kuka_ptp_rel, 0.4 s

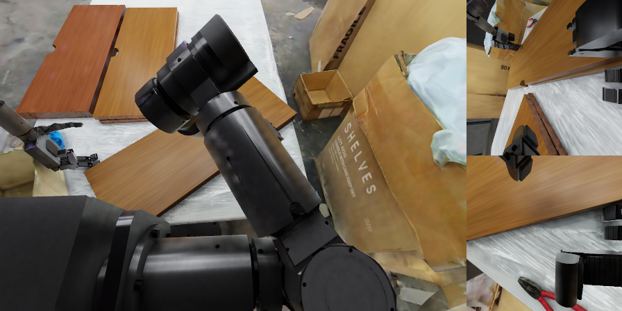R joints 8 118 64 85 139 -19 -54, 414 -396 82, -8 59 -80, 22 80 56, 124, tips -62 -29 152, -102 -168 146, -79 -191 142, -6 -90 63. L joints -30 77 -136 86 -137 -68 17, 419 231 109, 62 -75 -23, -55 -21 -81, 122, tips -61 50 146, -92 187 128, -69 212 122, -11 105 32. Camera 27 -297 758, 44 -4 -90, -4 -100 2

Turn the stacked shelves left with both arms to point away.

R: PTP_REL {A1 -0.25, A2 -0.84, A3 0.57, A4 -1.68, A5 0.06, A6 -1.27, A7 -0.84}
R: GRIP(124.0)
R: SET_index({index_x 0.9, index_y 1.2, index_z 0.2})
L: PTP_REL {A1 -0.15, A2 0.52, A3 -0.24, A4 0.35, A5 0.03, A6 -0.05, A7 -1.11}
L: GRIP(124.2)
